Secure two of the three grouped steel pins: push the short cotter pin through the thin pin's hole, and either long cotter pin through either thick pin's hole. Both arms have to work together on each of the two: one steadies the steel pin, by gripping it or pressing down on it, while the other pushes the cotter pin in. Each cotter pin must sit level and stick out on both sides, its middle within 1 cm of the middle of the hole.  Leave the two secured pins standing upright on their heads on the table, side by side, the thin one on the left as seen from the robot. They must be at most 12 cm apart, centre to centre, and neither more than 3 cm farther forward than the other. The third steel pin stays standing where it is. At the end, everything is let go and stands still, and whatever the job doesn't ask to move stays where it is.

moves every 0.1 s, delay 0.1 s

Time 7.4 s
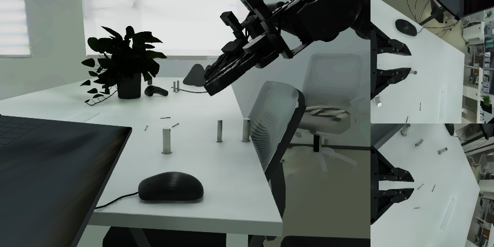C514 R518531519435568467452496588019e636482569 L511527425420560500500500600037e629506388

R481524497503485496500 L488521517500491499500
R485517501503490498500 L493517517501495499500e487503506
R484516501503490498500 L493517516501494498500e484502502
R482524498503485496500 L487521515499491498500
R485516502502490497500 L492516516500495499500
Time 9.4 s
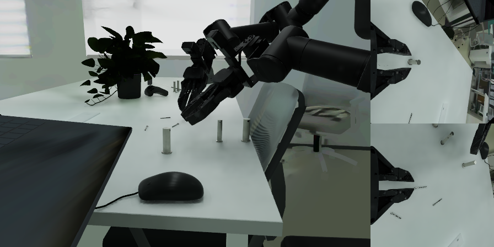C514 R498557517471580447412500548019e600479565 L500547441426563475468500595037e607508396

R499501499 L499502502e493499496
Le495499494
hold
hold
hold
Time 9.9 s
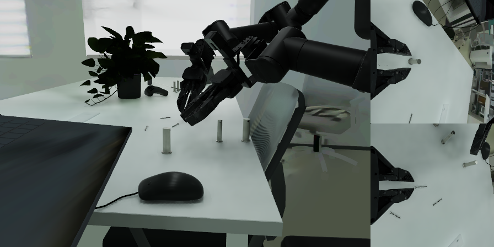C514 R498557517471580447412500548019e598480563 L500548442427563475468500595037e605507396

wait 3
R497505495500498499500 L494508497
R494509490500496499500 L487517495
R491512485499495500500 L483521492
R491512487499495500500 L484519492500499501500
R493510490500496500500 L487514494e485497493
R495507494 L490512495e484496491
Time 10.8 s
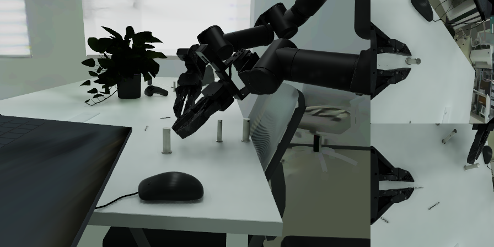C514 R495563512476580445408500540019e593481558 L493557440427563475467499595037e602507397

R497507496500498500500 L490509496
R498507497 L493508498
R498505498 L495506498
R499503499 L496504499e491497495
R499503500 L496504499e489496493
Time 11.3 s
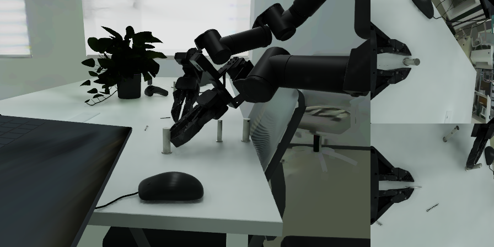C514 R494565510477580444408500538019e590482555 L490561438426563475468499595037e597506395

R499503500 L495504498
R500504500 L495504499
R501505500 L496505499
R502505501 L497504500
R502505501 L498502500e494498496
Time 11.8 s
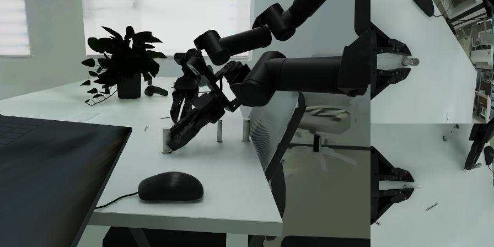C514 R493565510477579444408500538019e590482555 L488563437426563475468500595037e594505394

R503505502 L499499500e494498495
R503505502
R503505502
R503505502
R503505502
R503505502
R503505502
R503505502
R503505502
R503505502
R503505502
R503505502
R503503502501500499481 L500500500501500500464
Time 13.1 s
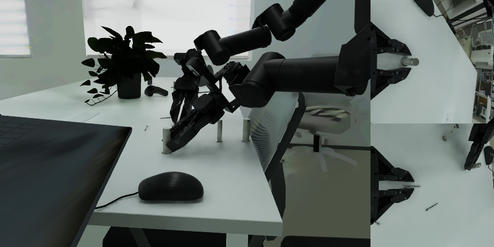C514 R493565509476579444408500538019e590482554 L488563437426563475468500595037e593504393

R503501502501500499481 L500500500501500500464
R502501502501501499488 L500500500500500500474
R502501503 L500501500500500500482
R501495502 L500495502500502500482e494497492
R501489502 L500489504500504500482e493496488
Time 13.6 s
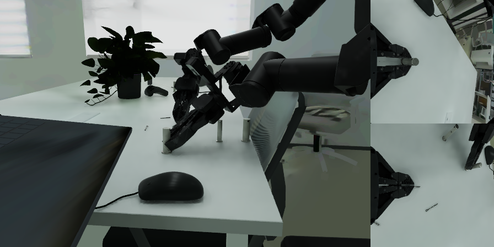C514 R494565510477580445408500539003e590482555 L488563438426563476468499595019e593504391

R500474500499499500498 L499489509500508500490
R498463498 L498493513500511501490
R496466499 L499497510500509501490
R495466494500497502498 L500498510500509500490
R496463490500495501498 L499498513500510500490
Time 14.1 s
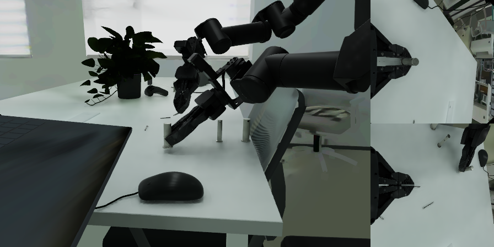C514 R495553509479580444407502537003e591479559 L488560442424563487483499599019e591502386

R494464489499496502498 L498498511500509501490
R494482485499495502498 L499498513500511501490
R495498479499493501498 L500498515500514500490
R496501483500495500498 L499497516500515500490
R497497493 L499497515500514501490
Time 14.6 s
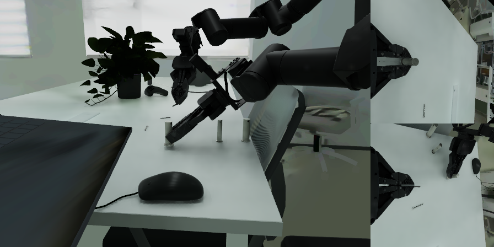C514 R493547501484580442404501528003e588477558 L488561449423563504505499600019e588500381

R497495500 L499497516500514501490
R498496500 L500498516499515501490
R499497500 L498496516499514501490
R498497500 L499497515500514501490
R499497500 L499497516500515501490
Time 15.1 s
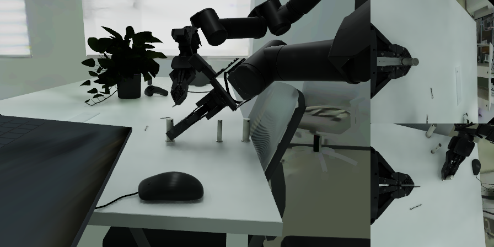C514 R493547501484580442404501528003e587477558 L489560458426563524530499595019e584496376

R499497500 L499498514499515501490
L498498515499514501490
L498500513499513500490
L498501512499514500490
L497500511499514501490
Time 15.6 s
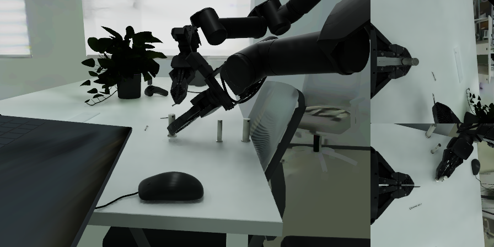C514 R492546501483580442404500528003e587477558 L490560467435563544555499584019e579492374

L497501510499513501490
L498502511499513500490
L498501511499514500490
L497500511499514501490
L496500512499513501490
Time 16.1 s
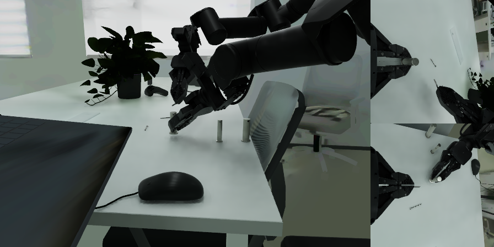C514 R492546501483580442404500528003e587477558 L491560474449562559575499566019e572488375

L497501513499513500490
L497500513499514501490
L496500511499513501490
L496500506500507501490
L495501505500506501490e496500508
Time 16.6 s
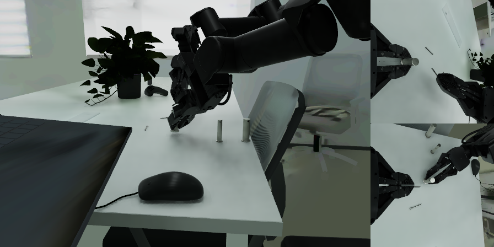C514 R492546501483580442404500528003e587477558 L491560481462562568587500549019e567485378

L498503506499507500490
L496501506500506500490
L495499502500503501490
L496504498
L498506498
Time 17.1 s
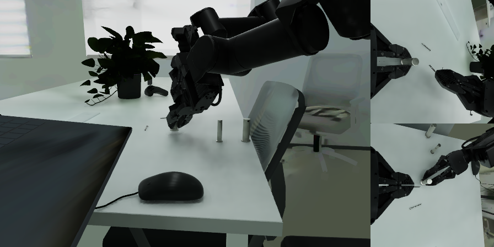C514 R492546501483580442404500528003e587477558 L491561483468562571591500541019e565485381

L499507499
L499508499
L499506499
L499504498
L500502498
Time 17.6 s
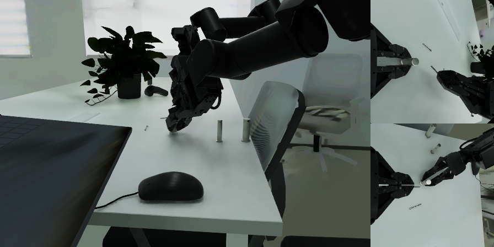C514 R492546501483580442404500528003e587477558 L491562484468562571591500541019e565485382

L500502498
L500502499
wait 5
R504507497
R508512495
R509511495
R508509494500501500498
R506509494
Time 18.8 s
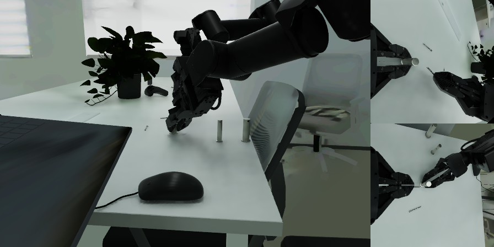C514 R494549500482580443404500529003e588478558 L491563483468562571591500541019e565486382

R507509493
R505507494
R502504493
R500503493
R499502494
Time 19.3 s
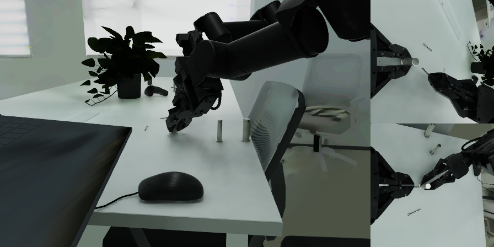C514 R496551497482580442404500529003e589479557 L491563483468562571591500541019e565486382

R498501495
R498501494
R499501495
R500501498
hold
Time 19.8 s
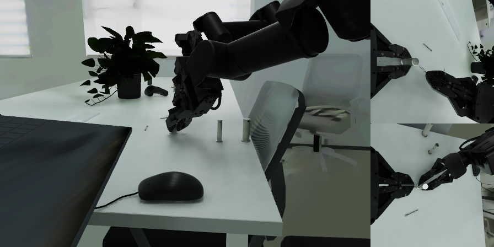C514 R495551495482580442404500530003e588480556 L491563483468562571591500541019e565486382

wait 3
R500502498
R500503496
R500502495
R500500495
R500498497
R500496498
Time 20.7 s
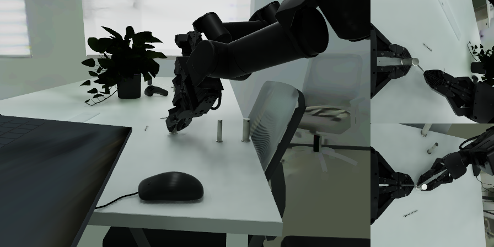C514 R495551494482580442404500530003e588480555 L491563483468562571591500541019e565486382

R499498499
R498500499
R499503499
R500504499
R501504500
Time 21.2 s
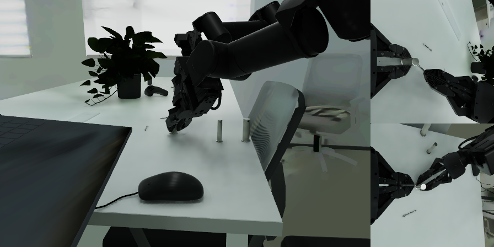C514 R495551493482580442404500529003e588480555 L491563483468562571591500541019e565486382

R502504501
R503503501
R504502501
R503500501
R502498501
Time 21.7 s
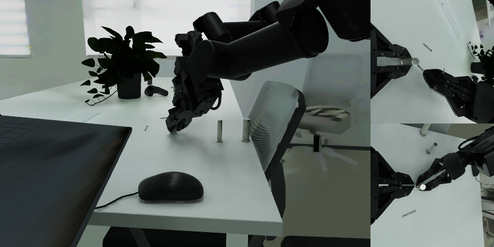C514 R495551493482580443404500529003e588480555 L491563483468562571591500541019e565486382

R501498500
R500499499
R499500499
R497501500
R498503500
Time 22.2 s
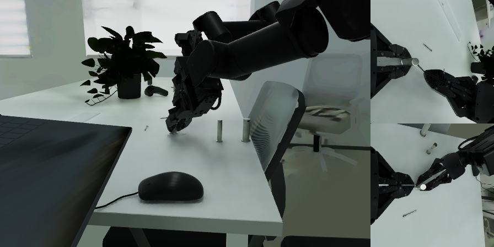C514 R495551493482580442404500529003e588480555 L491563483468562571591500541019e565486382

R500505500
R500502500
R501501500
hold
hold
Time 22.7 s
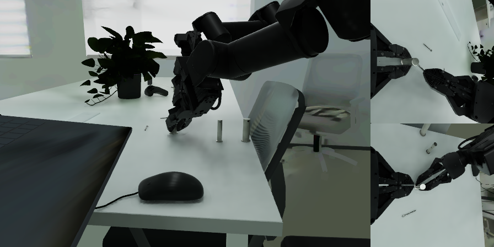C514 R494551493482580442404500529003e587480554 L491563483468562571591500541019e565486382

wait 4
R500501498
R499502496
R498502494
R498501494
R499501494
R498501493
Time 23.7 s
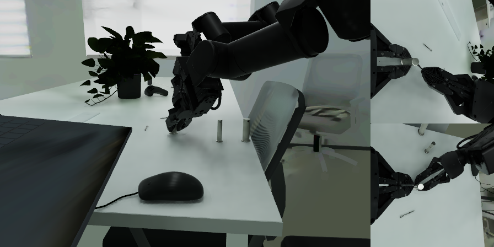C514 R494551491482580442404500530003e586481553 L491563483468562571591500541019e565486382

R498501492
R498501493
R498501493
R498501493
R499501495
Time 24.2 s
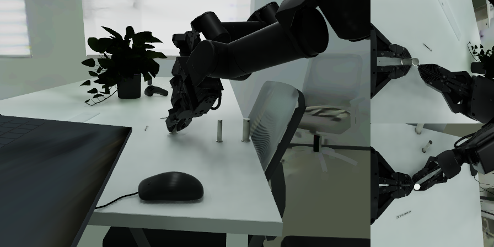C514 R493551488482580442404500529003e585481552 L491563483468562571591500541019e565486382

R499501495
R499501494
R499501495
R500501497
R500501497
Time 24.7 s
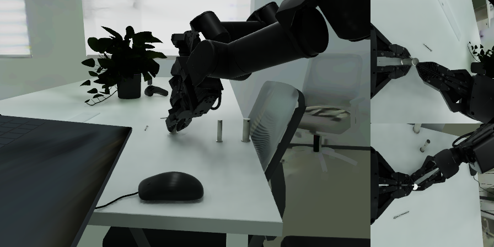C514 R492551486482580442404500530003e585481551 L491563483468562571591500541019e565486382

R500501497
R500501497
R500501497
R500501497
R500501497
R500501497
R500501497
R500501497
R500501497
R500501497
R500501497
R500501497500500500514 L500500500500501499519
R500501497500500500514 L500500500500501499519
R500501498500500499512 L499499500500500500517
R500500498500500499505 L497495502501500501507
R500493500 L501490496
R500486501 L504485489
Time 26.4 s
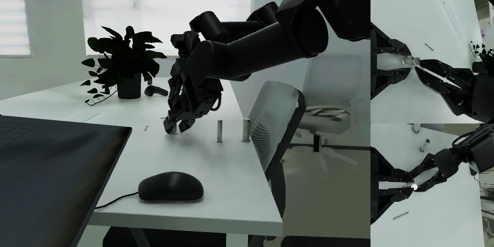C514 R493551486483580443405501530016e584481551 L492563482469563571592500540037e566485380

R501478507 L506480484
R501473513 L509478483
R501472517 L508471485
R502473518 L507467487
R502479515 L504468493
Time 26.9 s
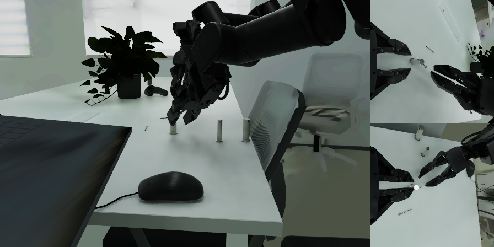C514 R495540491483580443404501530016e586478556 L496552473469564571591499541037e567481370

R500484511 L501474496
R500491505 L500485500
R499495502 L499492501
R499497501 L499496502
R499498501 L499496501
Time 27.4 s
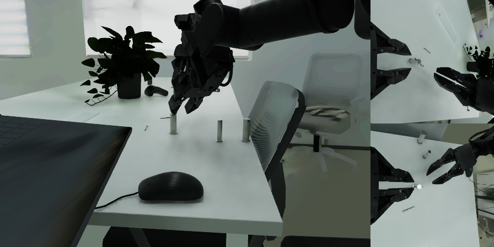C514 R495537494483580443405501530016e587476559 L496547472469563571592500540037e568478365

R499498501 L499496501
R499498501 L499496502
L500497501
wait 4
R499503507500503500500 L505500498500499500492
R499506514500507501500 L510500495500497500492
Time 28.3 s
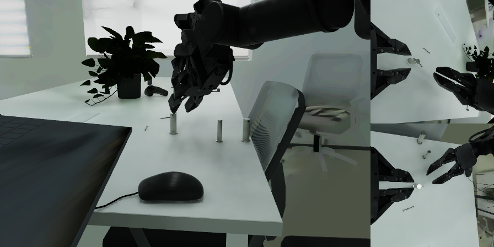C514 R494536495482580443405501531016e589476560 L496545472468562571591500541036e569478364

R500512523500513500500 L518502491501497500494
R501516528499516499500 L523502489501496500500
R501518532500517500500 L528503486501495500500
R501518533500517500500 L532502486501495500500
R502518531499517499500 L534502485502495500500
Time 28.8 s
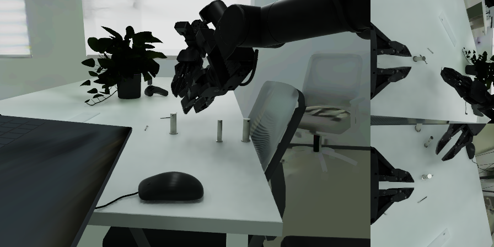C514 R493543509466580450417499556016e596479562 L506546465461561569587501549030e577478356

R501518532500518499500 L534501486502495500500
R501517532500518499500 L534503485501495500500
R501516530499518500500 L534502486501495500500
R500517529499517500500 L533502486502495500500e527497484
R502516526499515499500 L530503488502496499500e525497486
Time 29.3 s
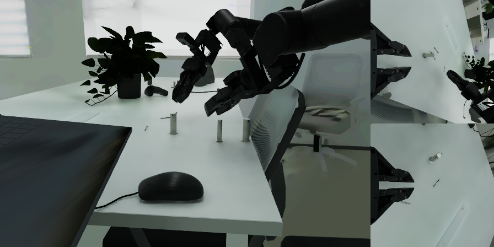C514 R492550527451579464439499579016e604484562 L521545458453558566582501557030e587475346

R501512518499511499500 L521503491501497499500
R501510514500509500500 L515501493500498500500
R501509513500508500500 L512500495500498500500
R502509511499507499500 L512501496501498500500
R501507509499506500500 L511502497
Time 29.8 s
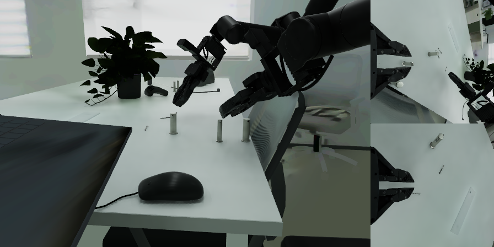C514 R492554536446580472454500589016e607488560 L528545454450557564579501561030e594474342

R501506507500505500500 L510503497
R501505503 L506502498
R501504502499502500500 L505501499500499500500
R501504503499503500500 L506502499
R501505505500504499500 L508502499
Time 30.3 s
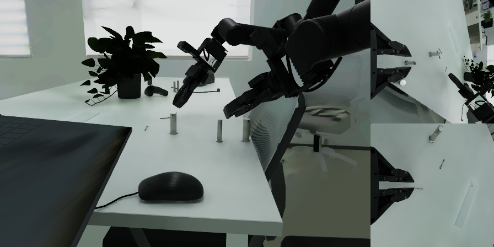C514 R492556539444579475459500591016e608489558 L530545453449557564578500562030e596473341

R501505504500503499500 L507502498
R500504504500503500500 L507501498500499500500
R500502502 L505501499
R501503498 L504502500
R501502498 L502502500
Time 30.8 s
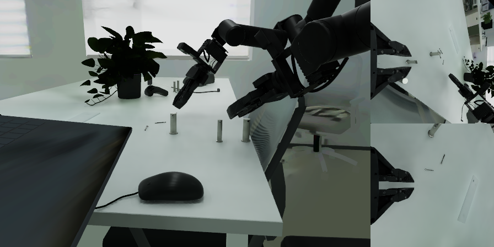C514 R492557541444580478463500593016e608490558 L531545452448557563577501563030e597472340

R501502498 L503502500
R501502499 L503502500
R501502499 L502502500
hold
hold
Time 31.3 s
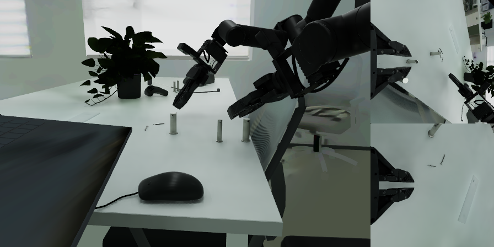C514 R492557540444580478463500593016e608490556 L532545452448557563578500563030e597472340

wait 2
R499500491
R497500482
R495498469
R493497466
R494497471
R495497477
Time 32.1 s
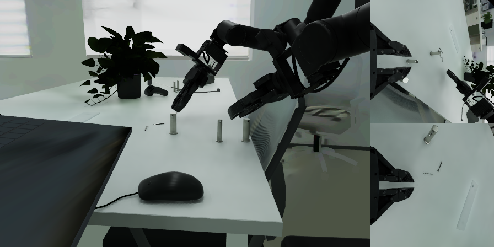C514 R490558528444580478463500593016e606493552 L532545452448557563578500563030e597473340

R495497481
R495497481
R496497485
R496497488
R497497493
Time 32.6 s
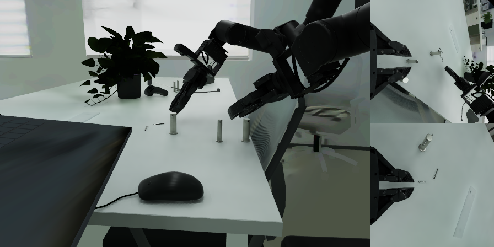C514 R489558520444580478463500593016e604495547 L532545452448557564578500563030e597473340

R497498495
R497498495
R498498493
R498498494
R498498493
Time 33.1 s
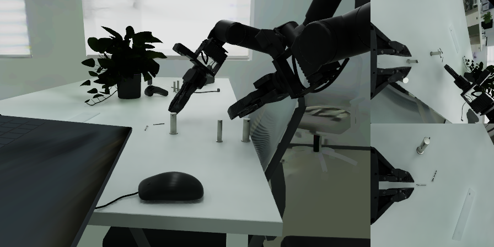C514 R488558517444580478463500593016e603495545 L532546452448557563578500563030e597473340

R497498494
R498498497
R498498500
R499498501
R499498501
R498498501
R498498501
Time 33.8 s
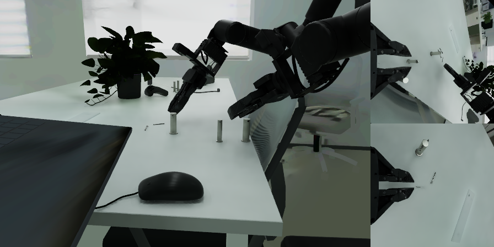C514 R488557516444580478463500593016e602496544 L532546452448557563578500563030e597473340

R499499500
R501501500
hold
R496504498 L496509505
R491508496500499499500 L492519510
R487511493 L489524513500500499500
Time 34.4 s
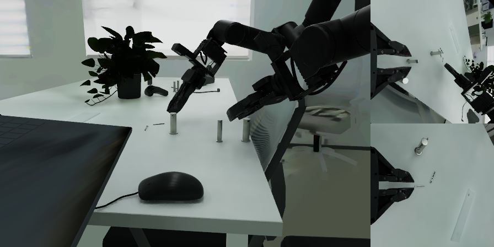C514 R486559515444580477463500593016e600495544 L531549454448557564578500563030e596475342

R486510494 L488522512
R490509494 L490517509
R492507496 L493514507
R492506496 L495513507
R493506496 L497511507
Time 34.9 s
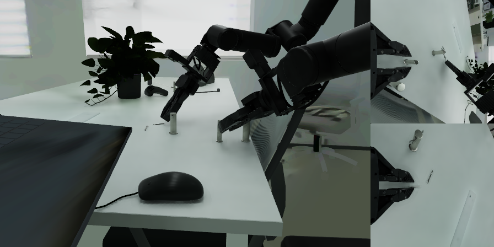C514 R481563514445580478462500593016e596494541 L526557458448557563577500563030e594482349

R496504497 L499509505
R498503498 L501508505
R498502499 L502508504
R499502498 L502507505
R499502499 L503508505
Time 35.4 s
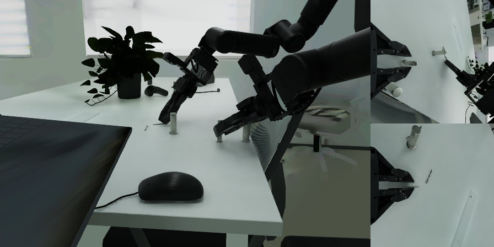C514 R480565513445580477462500593016e594494540 L523560460447557563577501564030e593485352

R499503499 L503508505
R499502499 L503508505
R501502499 L505506503
R501502499 L506505502
R501502499 L506504502
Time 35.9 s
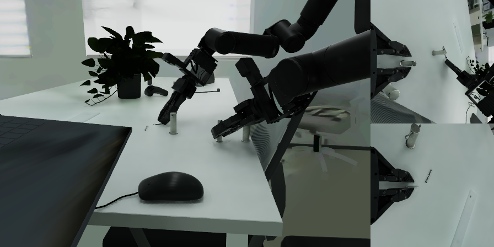C514 R479565513444580477462500593016e594494539 L522561461447557563577501564030e593486353

R501502499 L506504501
R502502499 L506504501
R502502499 L506504501
R502502499 L506504501
R501502499 L506504501
R501502499 L506504501
R502502499 L506504501
R502502500 L506504501
R502502500 L506504501
R502502500 L506504501
R502502500 L507504501
R502501500 L508504500
R501501500 L508504500
L508504500
L508504501
L508504501
L508504501
L508504501
L508504501
L508504501
L508504501
L508504501
L508504501
L508504501
L508504501
R501501500500500500484 L508504501500501498470
R501501500500500500484 L508504501500501498470
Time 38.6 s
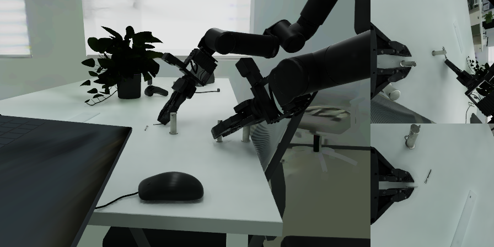C514 R479565512444580477462501592011e594494539 L522561461447557563577501563021e593486353

R500501502500500500490 L507504501500501498480
R500501504 L507504501500501499488
R500495503 L503498500500503499488
R501490502 L499493499500504498488
R501476498501497500499 L485493497499508499490
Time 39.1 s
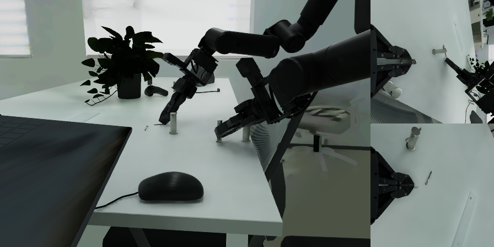C514 R481565512446581477462501592002e594494540 L523561461451558565579499561013e591485353

R498462494500495502499 L473493498500511501490
R492465495500496504499 L473496495500507502490
R495468491500495503499 L476497496500506502490
R501465486500493502499 L477497497500508501490
R498459483500493503499 L474497496500508501490
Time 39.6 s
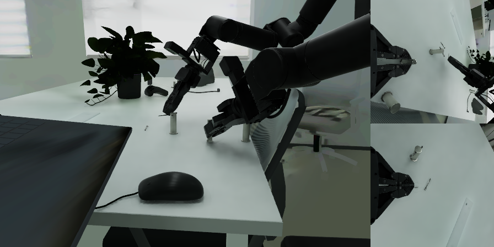C514 R484553507449581472453501588002e594492543 L514561460463558573589499546013e585483354

R501470478500491503499 L473497496500509501490
R505480470499489503499 L473497496500509501490
R508486469500488502499 L473497496500508501490
R508489469500488502499 L474498496500508501490
R507491468500489503499 L474498496500509501490
